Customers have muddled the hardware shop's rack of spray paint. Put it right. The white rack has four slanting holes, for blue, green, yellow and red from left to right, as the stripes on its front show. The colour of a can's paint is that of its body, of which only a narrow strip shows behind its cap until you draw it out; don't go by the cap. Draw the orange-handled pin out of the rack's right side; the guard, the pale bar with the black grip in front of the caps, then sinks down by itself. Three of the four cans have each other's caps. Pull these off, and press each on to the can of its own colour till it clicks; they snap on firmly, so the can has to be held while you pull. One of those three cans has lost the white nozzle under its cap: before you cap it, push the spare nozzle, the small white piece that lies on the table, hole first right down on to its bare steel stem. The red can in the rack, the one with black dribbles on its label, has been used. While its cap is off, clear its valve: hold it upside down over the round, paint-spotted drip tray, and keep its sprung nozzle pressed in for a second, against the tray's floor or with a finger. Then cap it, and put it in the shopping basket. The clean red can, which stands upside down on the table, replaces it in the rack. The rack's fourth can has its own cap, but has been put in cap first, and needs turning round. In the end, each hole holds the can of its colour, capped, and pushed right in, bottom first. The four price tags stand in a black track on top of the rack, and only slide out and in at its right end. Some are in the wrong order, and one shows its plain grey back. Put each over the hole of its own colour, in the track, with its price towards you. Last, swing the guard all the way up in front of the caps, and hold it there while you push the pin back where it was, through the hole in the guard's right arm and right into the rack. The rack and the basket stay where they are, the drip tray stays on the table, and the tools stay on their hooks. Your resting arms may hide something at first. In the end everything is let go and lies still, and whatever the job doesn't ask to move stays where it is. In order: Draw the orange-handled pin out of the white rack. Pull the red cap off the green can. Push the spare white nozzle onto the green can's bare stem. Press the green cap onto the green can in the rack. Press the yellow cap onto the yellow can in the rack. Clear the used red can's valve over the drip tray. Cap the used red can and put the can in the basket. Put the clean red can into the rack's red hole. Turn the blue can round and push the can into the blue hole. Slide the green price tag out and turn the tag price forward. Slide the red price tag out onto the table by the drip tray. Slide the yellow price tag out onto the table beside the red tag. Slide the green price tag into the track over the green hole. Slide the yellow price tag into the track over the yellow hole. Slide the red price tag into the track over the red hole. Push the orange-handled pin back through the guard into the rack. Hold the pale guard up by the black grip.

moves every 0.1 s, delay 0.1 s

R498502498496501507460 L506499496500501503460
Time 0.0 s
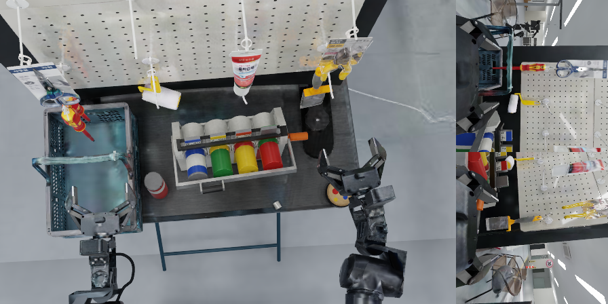C577 R568840341476495597596510525107e570826204 L436840318494491599600500506107e444829180

R496505497491502514460 L512499493500502505460
R494504496491502515460 L522500486499504508465e479496486
R494503495493502513461 L529499481498505512484e471494482
R495502496494501510474e509501493 L530500482498507512495
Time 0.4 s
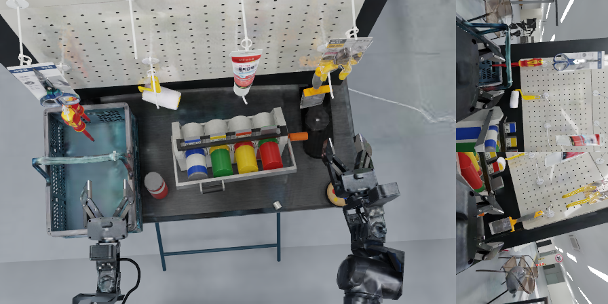C577 R567842340479502598593530520060e569827202 L442839315497491600599510504067e440828177

R495503496494501510486e511501494 L531500482499506510500
R497503496494501510500 L530500481499505511500
R496504496494501510500 L531500481498506511500e478493489
R497503497494502511500 L530499481498506512500e475492491
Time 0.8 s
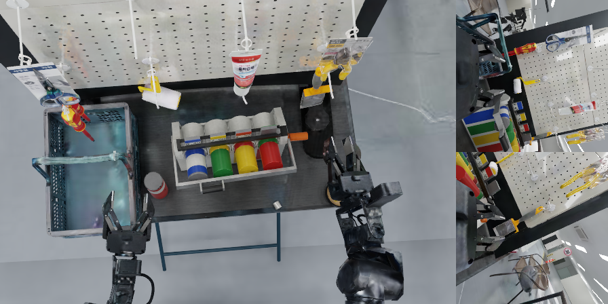C577 R565844338480508598588546515041e571827200 L454838308506493600596526496065e435827170

R497503497493502512500e512500497 L533498480499507513500
R496502497493501511500e517499497 L532499480499506512500
R498504496494500508500 L531499481498506512500
R498503497494501510500 L532498481498506512500
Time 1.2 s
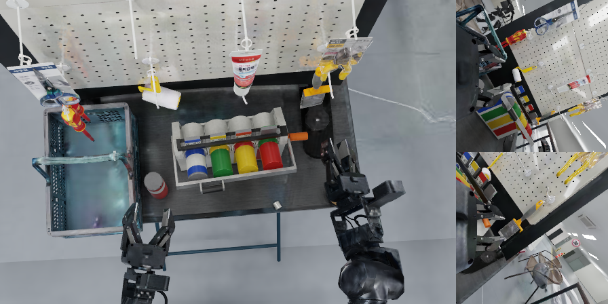C577 R564845337480514597579561507041e573827199 L466838300515497599589543487065e428824167

R497503497493502511500e507499499 L532498482499506511500
R496502497493502512500e511499499 L534499486499506511500
R497503497493501511500 L536500490499506512500
R498503497494501509500 L533498493499506511500
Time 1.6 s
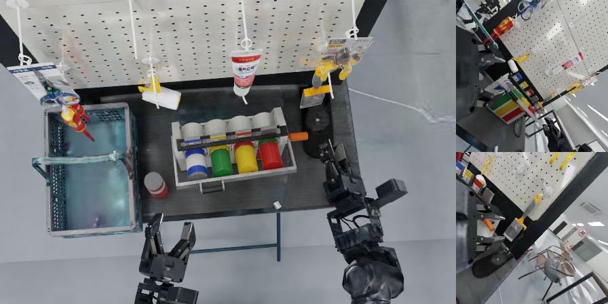C577 R562847336479521596567574498041e575827198 L479837294523502597579558480065e428824165

R497501498495502510500 L534499499499506511500
R496502498494502512500e510499500 L536499503499506512500
R496502498494502511500e516498500 L536498504499506510500
R499506497493501508500 L536498505500506510500
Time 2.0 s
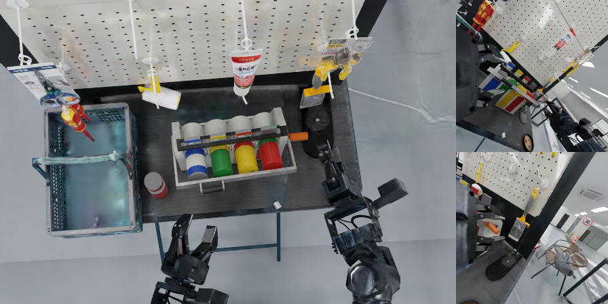C577 R560848335478526594554584489041e575827198 L492838294530509595565570472065e430825170

R498505497493501510500 L537499506500506512500
R497504498494501511500 L536500507499505511500
R495503499493502512500e509498502 L535500511499506511500
R493504499492502512500e512498503 L535503514499506512500e510501537
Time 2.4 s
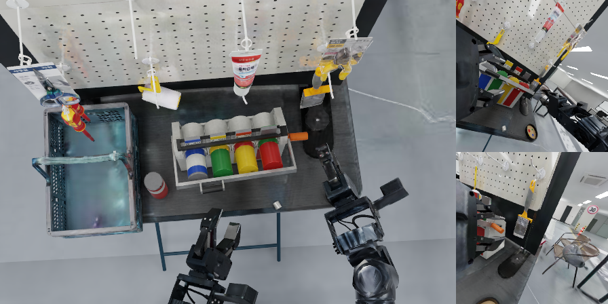C577 R559850334475532591540589480041e576827199 L506839296535517592550580466065e435827179

R495505499494501509500 L531502515500505511500e509499537
R495504501494502510500 L530501518501506512500
R491503502493502511500e503498506 L529505522500506513500
R489502502494501511500e507497506 L526505523500506511500
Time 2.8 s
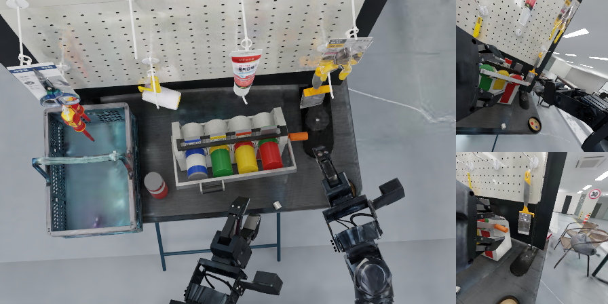C577 R556851333472537589524592469041e578826200 L518842302539525589532586462065e439827193

R491503502494500508500 L523503521500505510500
R494503502495501508500 L518503518500504509500
R493501503497501507500 L516501514500503507500e506491528
R495502502497501506500e511497504 L513502512500502506500e503490525
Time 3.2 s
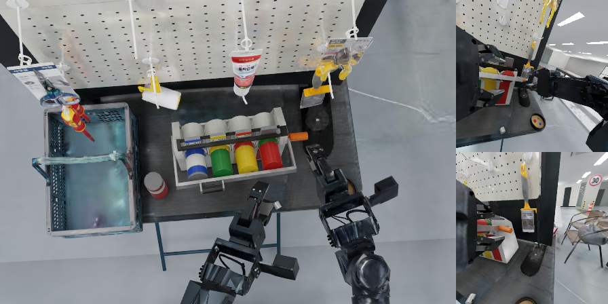C577 R552853334468540586512592462041e579826202 L527844310541531586518589459065e445825205

R495501501497501505500e516496504 L511500510501503505500
R499502500498500501500 L509500507500502503500
L507501506500501503500
L507501505500501503500
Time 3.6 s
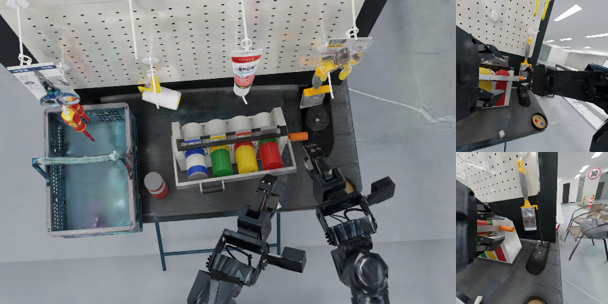C577 R550853334466541585506591459041e582825203 L530845313541534585511590459065e446822212

Re513496503 L506501505500501503500e500493514
Re516495503 L506501505500501502500e499492515
L505499506501502503500
R501498501 L501500504
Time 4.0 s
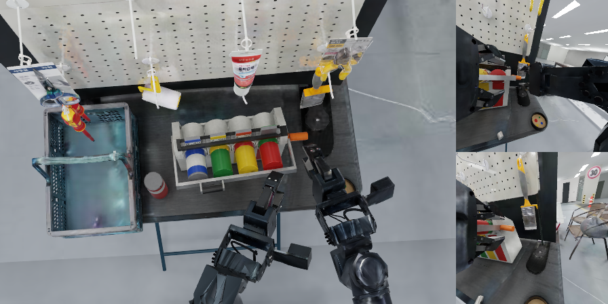C577 R550854334466541585506591458041e585824203 L533845315541535584508590458065e447820216

R499498501
R499498501
hold
hold
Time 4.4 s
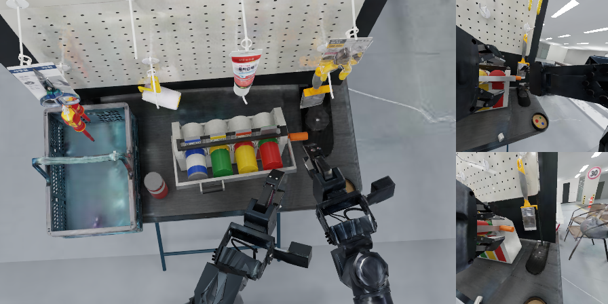C577 R550853334466541585506591458041e585824204 L533845316541536584506591458065e447819217

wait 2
R499501503
R498503506
R496507513
R493509518
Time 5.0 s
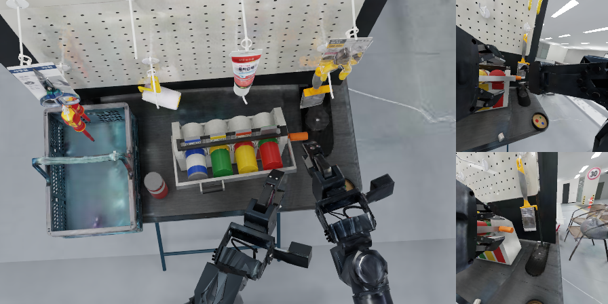C577 R550854336466541585506591459041e585823206 L533846316541536584506591458065e447819217

R491508521e500491525
R491508522e500489527
R496507519
R498504516
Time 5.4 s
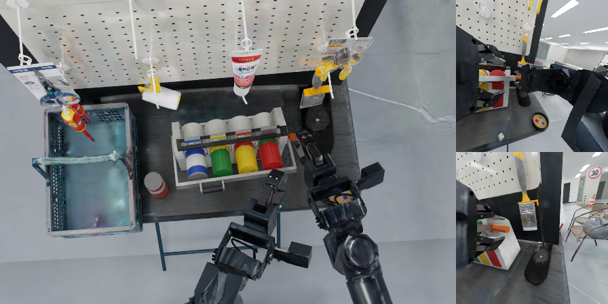C577 R546858343466541585506591459041e584821214 L533846316541536584506591458065e447819217

R497502508500499500460
R498501503500499500460
R500501501500500500472
R500500500500500500483
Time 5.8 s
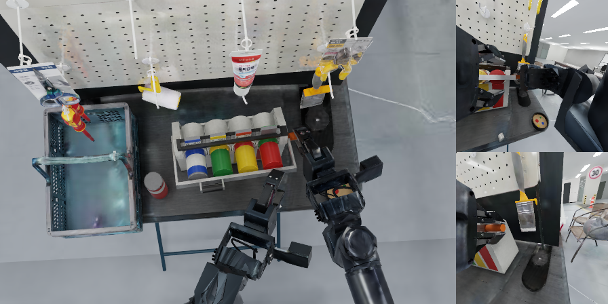C577 R546859346466541585506591459018e583819218 L533846316541536584506591458065e447819217

R500500500500500500483
R500500500500500500483
R506500501
R511500502
R514500502
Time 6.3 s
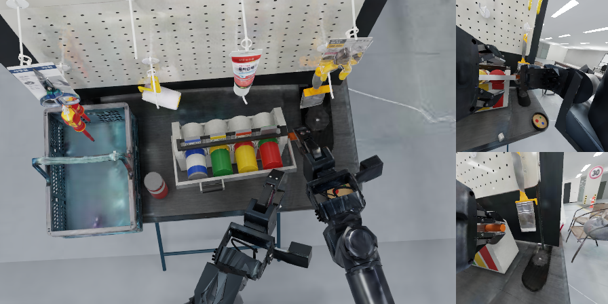C577 R546859346465541584507591459018e583819218 L533846316541536584506591458065e447819217

R513500502
R511500502e511495503
R509500502e511495503
R511498503
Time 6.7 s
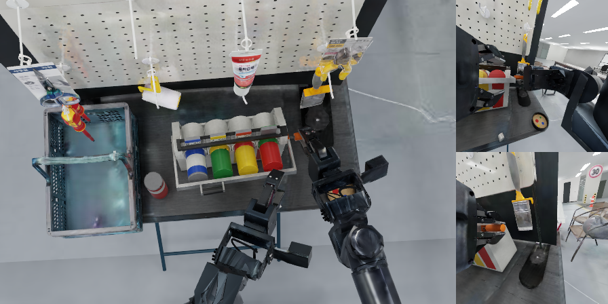C577 R549859346465541584506591458018e585818218 L533846316541536584506591458065e447819217

R511498503
R509500502
R508501501
R504500501
